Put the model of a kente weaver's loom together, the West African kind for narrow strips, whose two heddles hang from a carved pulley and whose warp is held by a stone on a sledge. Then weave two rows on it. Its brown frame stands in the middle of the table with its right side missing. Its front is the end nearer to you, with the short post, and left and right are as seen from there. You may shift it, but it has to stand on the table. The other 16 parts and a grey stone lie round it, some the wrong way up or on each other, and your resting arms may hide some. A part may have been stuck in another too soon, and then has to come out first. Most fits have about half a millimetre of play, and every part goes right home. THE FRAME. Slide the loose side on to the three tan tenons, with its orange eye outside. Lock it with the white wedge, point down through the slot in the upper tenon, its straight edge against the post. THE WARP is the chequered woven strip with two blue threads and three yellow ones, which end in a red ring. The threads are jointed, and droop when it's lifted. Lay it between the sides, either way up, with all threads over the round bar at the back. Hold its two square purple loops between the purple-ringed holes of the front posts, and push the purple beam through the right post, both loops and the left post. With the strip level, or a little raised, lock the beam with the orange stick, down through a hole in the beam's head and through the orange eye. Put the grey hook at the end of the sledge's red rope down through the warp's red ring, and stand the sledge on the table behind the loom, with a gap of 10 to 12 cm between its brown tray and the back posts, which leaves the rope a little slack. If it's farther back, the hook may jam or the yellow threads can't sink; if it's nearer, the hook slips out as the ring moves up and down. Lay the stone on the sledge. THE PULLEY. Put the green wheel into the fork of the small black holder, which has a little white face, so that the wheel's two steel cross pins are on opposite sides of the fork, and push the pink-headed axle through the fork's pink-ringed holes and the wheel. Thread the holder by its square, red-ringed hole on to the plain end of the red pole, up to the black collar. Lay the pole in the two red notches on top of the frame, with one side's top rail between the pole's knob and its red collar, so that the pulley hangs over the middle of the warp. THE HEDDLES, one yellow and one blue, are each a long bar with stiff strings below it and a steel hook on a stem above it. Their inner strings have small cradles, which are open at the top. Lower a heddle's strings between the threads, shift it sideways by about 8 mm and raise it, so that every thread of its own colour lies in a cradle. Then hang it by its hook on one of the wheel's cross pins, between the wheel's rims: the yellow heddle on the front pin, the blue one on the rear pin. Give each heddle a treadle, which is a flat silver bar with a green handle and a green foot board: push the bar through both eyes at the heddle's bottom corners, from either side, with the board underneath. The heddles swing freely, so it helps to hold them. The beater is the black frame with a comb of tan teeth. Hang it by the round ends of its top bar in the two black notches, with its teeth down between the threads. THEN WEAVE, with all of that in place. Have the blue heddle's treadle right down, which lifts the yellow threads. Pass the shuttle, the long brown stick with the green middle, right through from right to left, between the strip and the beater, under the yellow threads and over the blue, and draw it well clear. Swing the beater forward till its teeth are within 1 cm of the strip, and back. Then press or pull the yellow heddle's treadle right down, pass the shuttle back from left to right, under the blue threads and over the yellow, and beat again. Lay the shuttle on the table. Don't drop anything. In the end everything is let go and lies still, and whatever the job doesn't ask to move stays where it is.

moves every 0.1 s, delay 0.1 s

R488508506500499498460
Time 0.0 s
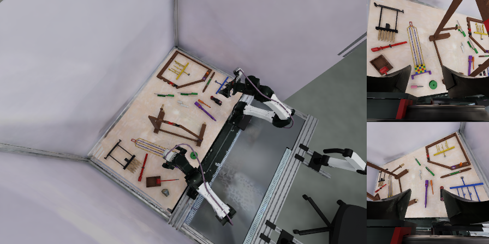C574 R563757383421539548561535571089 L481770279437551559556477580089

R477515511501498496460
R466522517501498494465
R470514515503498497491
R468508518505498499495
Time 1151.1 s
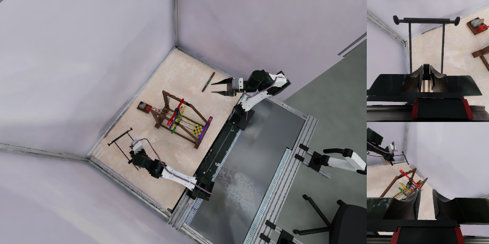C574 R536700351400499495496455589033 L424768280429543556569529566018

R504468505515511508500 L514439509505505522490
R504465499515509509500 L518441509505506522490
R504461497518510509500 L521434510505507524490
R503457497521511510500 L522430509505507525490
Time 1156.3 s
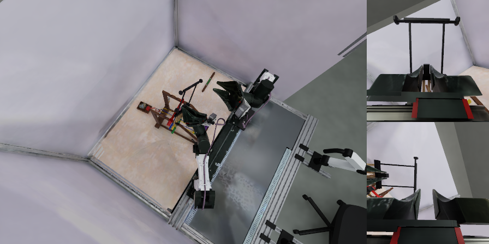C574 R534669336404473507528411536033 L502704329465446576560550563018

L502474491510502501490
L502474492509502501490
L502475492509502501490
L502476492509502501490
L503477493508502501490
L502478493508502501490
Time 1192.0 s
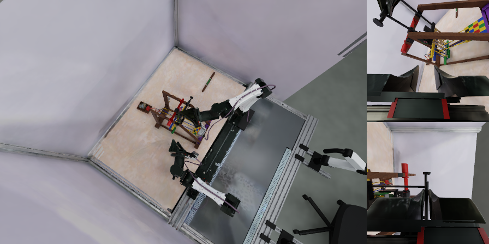C574 R496731326402498480502400501011 L491765296511507599553584488042

R493510497
R494508497
R494509497
R494509497
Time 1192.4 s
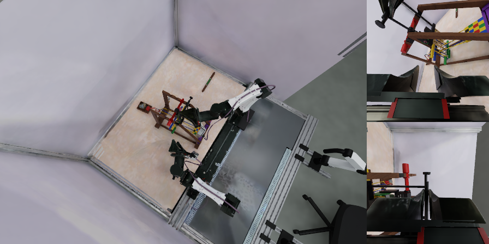C574 R495731326402498480502400501011 L491765296511507599553584488042

R494510497
R494510497
R494510497
R494510497
R494510497
R494510497
R494510497
R494509498
R496506499
hold
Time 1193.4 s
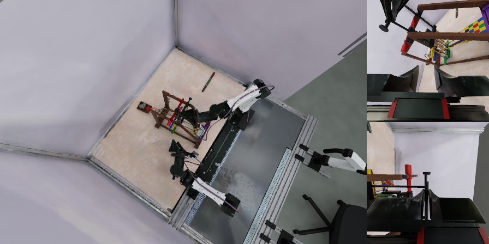C574 R494734326402500480500400500011 L491765296511507599553584488042

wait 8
R500503500
R500508500
R499513500
R499516500
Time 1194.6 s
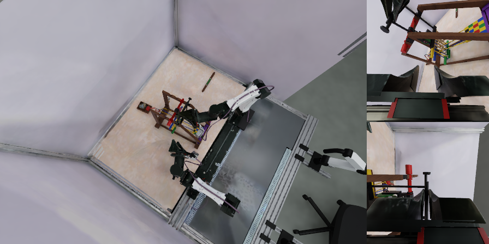C574 R494735326402499480501400500011 L491765296511507599553584488042

R499516500
R499514500
R499512500
R499510500499500500490
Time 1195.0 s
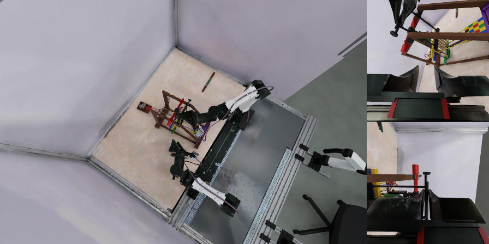C574 R494740326402500480500400500011 L491765296511507599553584488042

R499509500
R500508500
R500509500
R499511500
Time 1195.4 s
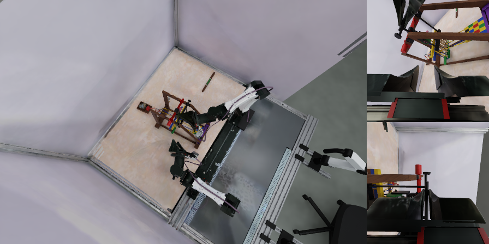C574 R493742326402500480500400500011 L491765296511507599553584488042

R499509500
R499505500
hold
hold
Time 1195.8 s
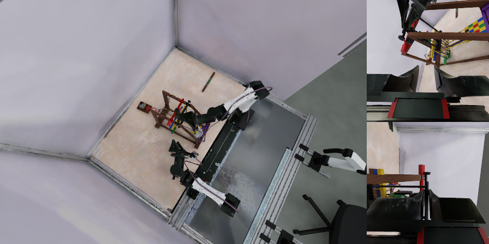C574 R493744326402501480500400500011 L491765296511507599553584488042

hold
hold
hold
hold
hold
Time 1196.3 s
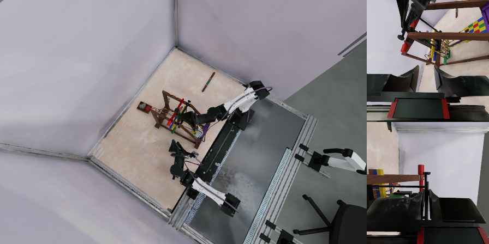C574 R493744326402500480500400500011 L491765296511507599553584488042

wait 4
R500503500
R500505500
R500506500
R500506500
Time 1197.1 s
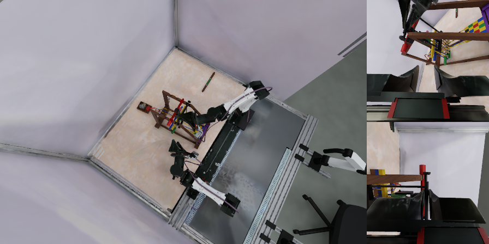C574 R493746326402501480499400500011 L491765296511507599553584488042

R500505500
R500505500
R500505500
R500505500
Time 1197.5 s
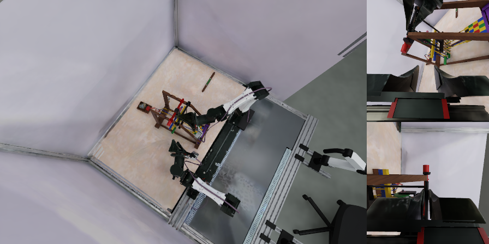C574 R493748326402501480499400500011 L491765296511507599553584488042

R500502500
hold
R500503500
R500503500
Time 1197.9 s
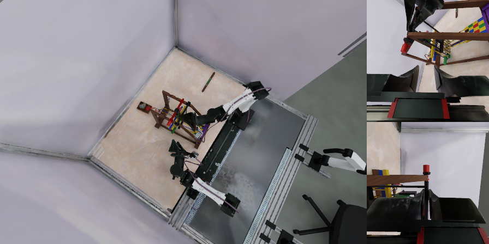C574 R493749326402500480500400501011 L491765296511507599553584488042

R500503500
R500503500
R500503500
R500503500
R500503500
R500503500
R500503500
R500503500
R500503500
R500503500
R500503500
R500503500
R500503500
R500503500
R500503500
R500503500
R500503500
R500502500
R500502500
R500502500
R500502500
R500502500500500499521
R500502500500500499521
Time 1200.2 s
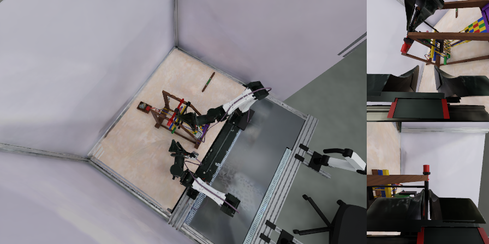C574 R493749326402500480500400501011 L491765296511507599553584488042

R500502500500500500520
hold
hold
R500497500
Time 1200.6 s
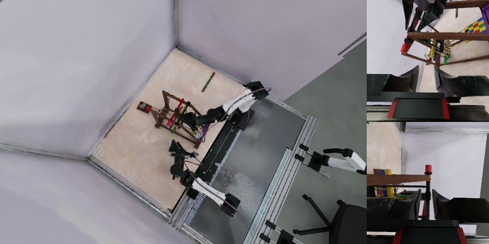C574 R493750326402501480499400500031 L491765296511507599553584488042

R500495501
R500495501
R500495501
R500495500
R500495501
R500495501
R500495501
R500495500
R500495500
R500495501
R500495500
R500495500
R500495500
R500495501
R500495501
R500495501
R500495500
R500495500
R500495500
R500495501
R500495500
R500495500
R500496500
R500495501
R500495500
R500496500
R500496501
R500496500
R505494501
R511492503
R519491504
R526490506
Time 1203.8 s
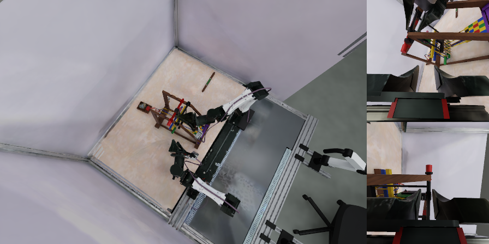C574 R494751326402501480499400500031 L491765296511507599553584488042

R534487511501502499500 L500505501498499493500
R540489513502503497500 L499509501496497485500
R545490514505504494500 L499512502495497480500
R546493517507505491500 L498514501494496477500
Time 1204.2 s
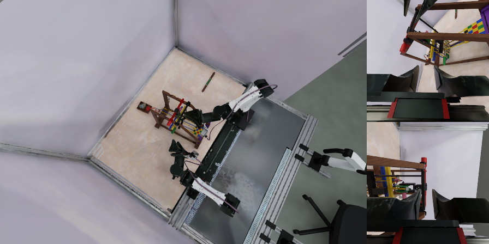C574 R503746330402499481501400501031 L491766296511508599556582487042

R544497519508506489500 L498513501494496477500
R542503522510507486500 L499511500494495477500
R541507523511507484500 L499509501494495478500
R542506525511508483500 L499507501494495479500
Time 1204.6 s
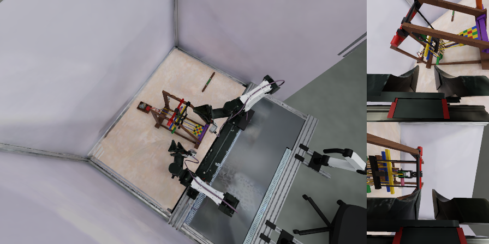C574 R517741336401504486496400498031 L491770297511511599571568485042

R531503519508506487500 L498503501496496484500
R531504523506507487500 L498501500496496484500
R532510527505508486500 L498500500496496484500
R538512531505509484500 L499501501496496482500
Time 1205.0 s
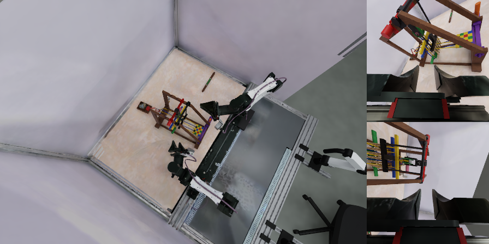C574 R526741342402516492484402492031 L491774297510514598582555484042

R531506524504507488500 L498499501497496486500
R529509526503507487500 L499500501496496485500
R528517528502508485500 L499499500496496484500
R532522533502509483500 L499500501496495482500
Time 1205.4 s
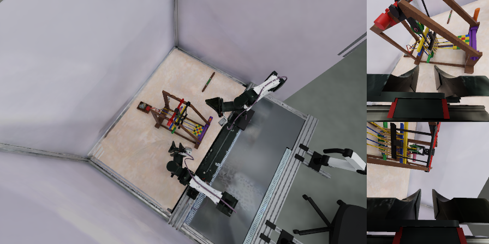C574 R534744349404527498473404491031 L491776297509517598589543484042

R527515528501507488500 L499499500497496486500
R527515532501509488500 L499499500497496486500
R526519533500509487500 L499499500496496485500
R528523537500509484500 L499500501496495482500
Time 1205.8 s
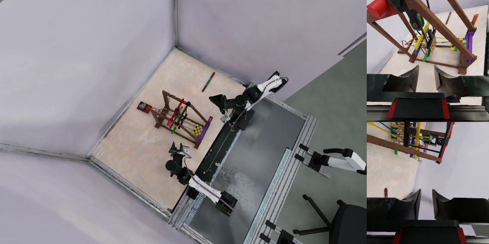C574 R541749357408538505462408494031 L491778297509519598594530485042

R522517526499506487500 L498498501497495486500
R521520524499504487500 L499498500497495486500
R520521523498503486500 L500497500497495485500
R521526529498505484500 L500499500496495483500
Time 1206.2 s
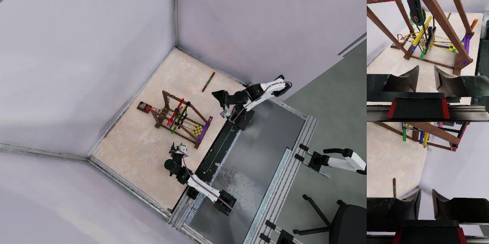C574 R547755367413548514452412500031 L491780296509522597598515488042

R520531531499505482500 L500498501495495481500
R517534526499502481500 L500498501495494481500
R514534522499500482500 L500499500495494481500
R508540521498500480500 L501500499495493480500
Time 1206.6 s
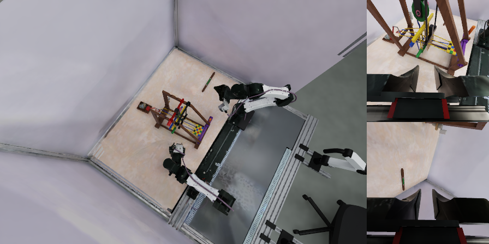C574 R552761380423558525442419510031 L492782296509525596600498491042

R502543520497499478500 L501499499495493480500
R499539516497499479500 L499497500496494482500
R494539516496500480500 L499497500495493481500
R491538516496501481500 L499498500495493480500
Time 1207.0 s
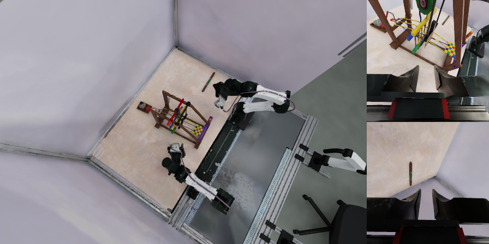C574 R552772389437572529429431517031 L493785296509529595598479497042

R492532514497501484500 L499497500496493482500
R490531517497503483500 L498497499495493481500
R488530518497504484500 L498497499495492480500
R490521516499504487500 L498495500496493483500
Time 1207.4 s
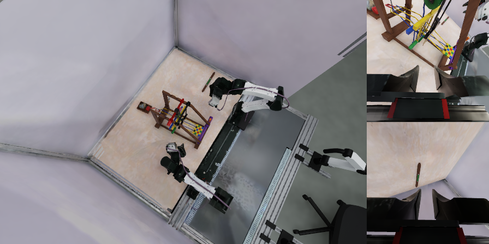C574 R549784394454585526418448523031 L494787296510533594593462503042

R488520519499506486500 L498496499495492481500
R487519520500508486500 L498496499495491480500
R490513518500508489500 L496495499496492483500
R493520518500509486500 L496496499495491482500
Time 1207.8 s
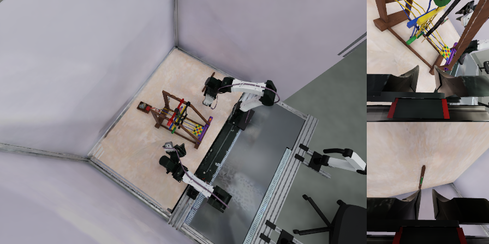C574 R545794399470592525412463529031 L495788296511536593584447511042

R496522517499510484500 L496496499494490480500
R496515515500508487500 L495494499495492484500
R500519513499509485500 L495495499495491484500
R504516510499508485500 L495495499496492485500
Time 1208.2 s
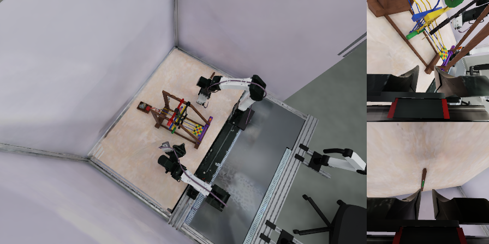C574 R541803403484595525410476536031 L495789295512540591573434519042

R502515511499508485500 L495495499496492485500
R506511507499506487500 L494494500497493488500
R511509504499506487500 L494492500498495493500
R511505503499505488500 L494491501500496497500
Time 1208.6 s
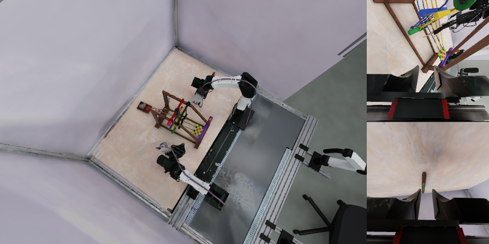C574 R538809406495597525411484543031 L495790295513542590562426526042

R509505504499505488500 L494491501500497499500
R510506503499504488500 L494491501
R512505502499503488500 L494491501
R512503502499503489500 L494491501
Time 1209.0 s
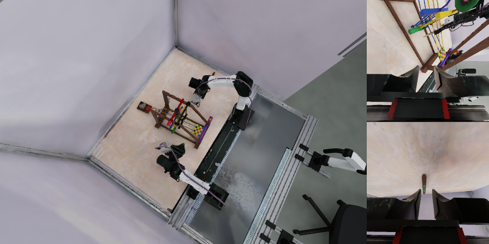C574 R538812407501597525412490546031 L495790295512543589560425528042

R511503502498503489500 L494491501
R511502502498503489500 L494491501
R512500501499502490500 L495492501
R513497499499501492500 L497495500
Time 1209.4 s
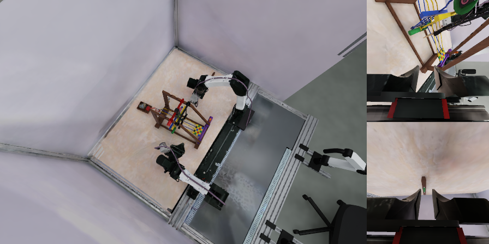C574 R537815409506597524413494549031 L494789295512543590560425528042

R513495498499500493500 L499498500
R513495498499500493500
R513495498499500493500 L499498500
R513495498499500493500 L499498500
R513495498499500493500
R513495498499500493500
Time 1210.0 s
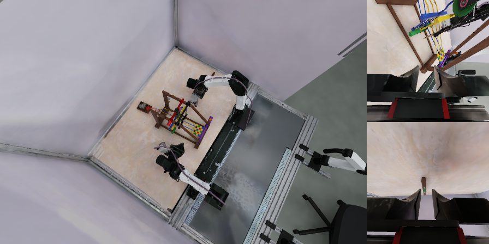C574 R537815409507597524413494550031 L494789295511543590560425528042

R511495499499500494500
R509496499499500495500
R506497499499500496500
R505499499499500497500
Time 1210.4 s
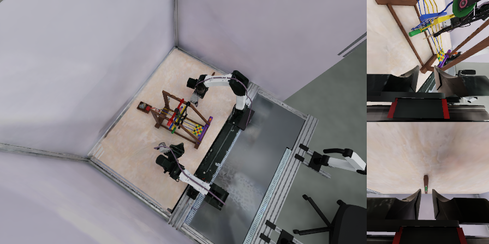C574 R539814409511597523413498550031 L494788295511543590560425528042

R504499499
R504500499
R504500499
R504500499
R503500499
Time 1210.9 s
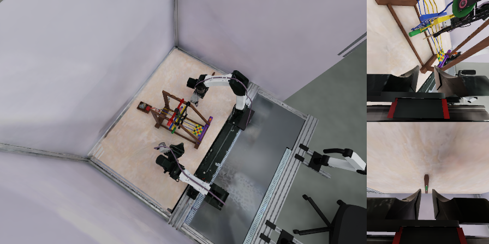C574 R539814409511597523413498550031 L494788295511543590560425528042

R503500499
R502500499
R502501499
R502501499
R502501499
R502501499
R502501499
hold
R502508501501500499500
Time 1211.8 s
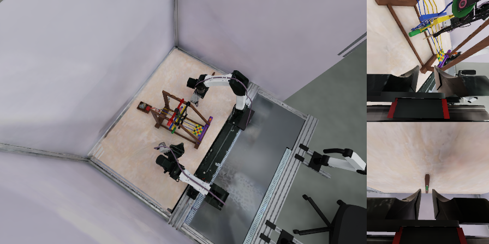C574 R540814408512597523413499550031 L494788295511543590560425528042

R502515502
R502520503502500499500
R503522503
R503520503
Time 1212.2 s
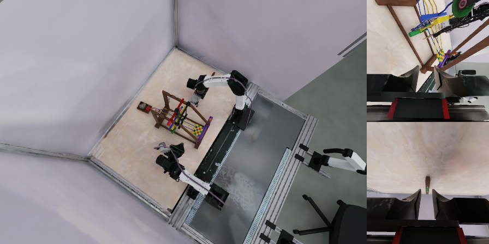C574 R541817409514596523413501550031 L494788295511543590560425528042

R501514503
R501512502502500501500
R501512502
R502514501
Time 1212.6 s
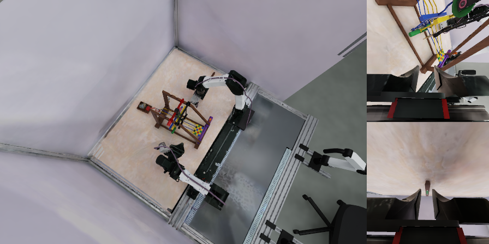C574 R541820410514596524414500551031 L494788295511543590560425528042

R502515501501500500500
R502514501
R502511501
R503508501
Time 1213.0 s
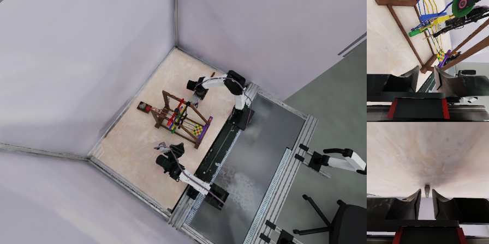C574 R541823410515596525414500551031 L494788295511543590560425528042

R503506500
R503505500
R503505499
R503504499
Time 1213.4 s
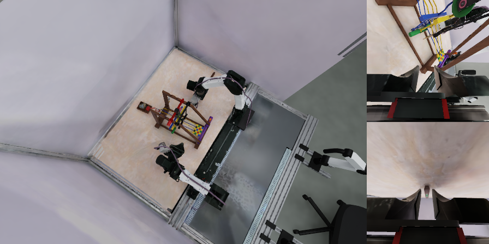C574 R541824410514596525414499551031 L494788295511543590560425528042

R503504499
R503504499
R503505499
R503505499
R503504499
R502503500
R502503500
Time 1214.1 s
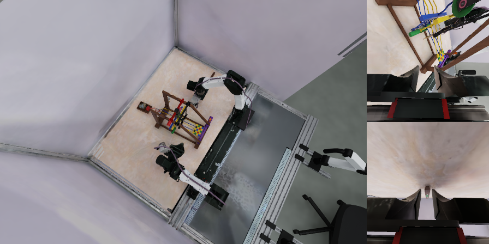C574 R541824410514596525414499551031 L494788295511543590560425528042

R502503499
R502503499
R502503499
R502503499
R502503499
R502502499
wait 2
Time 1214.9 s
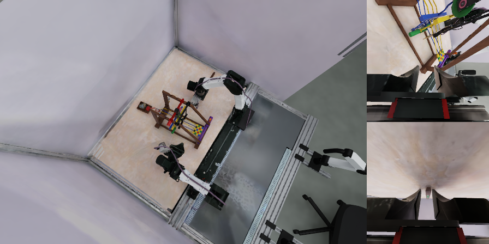C574 R542825410515596525414500551031 L494788295511543590560425528042

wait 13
R498499502500501500500
R496499503501501501500
R496499502
R496499503
R496499502
R496499502
R496499502
R496499502
R496499502
R496499502
R496499502
R496499502
R496499502
R497500501
hold
hold
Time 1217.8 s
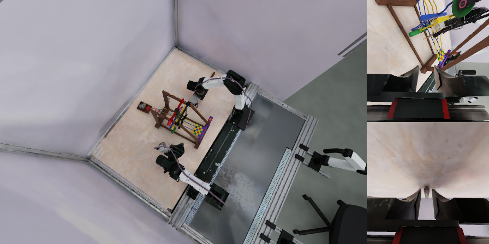C574 R541824411514596526414498551031 L494788295511543590560425528042

hold
R500501500500501500468
R500501500500500500468
R500501500500500500480
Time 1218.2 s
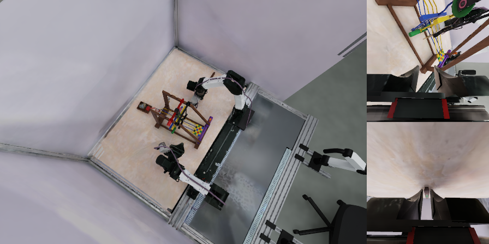C574 R541825411514596526414498552017 L494788295511543590560425528042

R500501500500500500485
R500500500500500500485
R500500500500500500485
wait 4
R500488500 L500501499498497492494
R500476500 L500503499495494485494
R500466500500508500490 L500504499493491479500
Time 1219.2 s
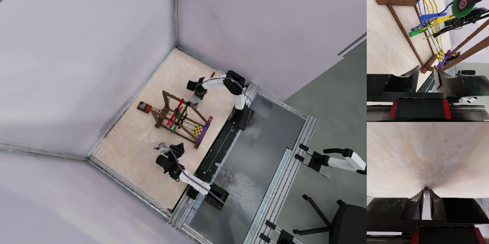C574 R540824411514596526414498552015 L494788295511543590558424529039

R502459499499516500490 L501506499491490475500
R505457498499523500490 L501507499491489473500
R509459496499527499490 L501506499490489473500
R515467493496529497490 L500506499490488473500
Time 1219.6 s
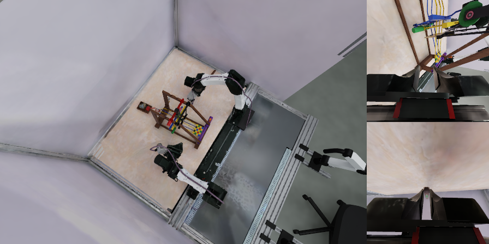C574 R536813413513596527422493562015 L493789295512546588538416539036

R517473491494530497490 L500505500489488473500
R517478489492530498490 L500506500489487473500
R515479489491530501490 L500506500489487472500
R513480488490529503490 L500506500489487472500
